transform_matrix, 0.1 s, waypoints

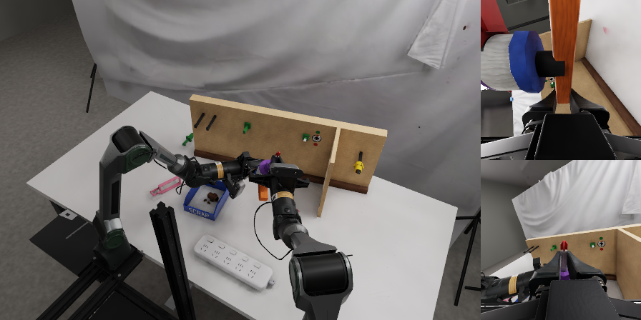R 364 -26 287, 82 57 3, 56 -80 -21, 12. L 424 56 171, 77 -62 -15, 6 31 -95, 22. Camera -314 -331 1018, 60 38 -70, 53 -85 0
right matrix: 0.099 0.563 0.821 0.364 -0.189 -0.799 0.571 -0.026 0.977 -0.211 0.027 0.287; gripper: 0.012
left matrix: -0.631 0.061 0.774 0.424 -0.725 0.309 -0.615 0.056 -0.277 -0.949 -0.150 0.171; gripper: 0.022

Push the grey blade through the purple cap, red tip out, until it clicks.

right matrix: 0.142 0.560 0.817 0.364 -0.154 -0.802 0.577 -0.024 0.978 -0.208 -0.028 0.270; gripper: 0.000
left matrix: -0.625 0.078 0.777 0.425 -0.734 0.279 -0.619 0.054 -0.265 -0.957 -0.117 0.182; gripper: 0.000
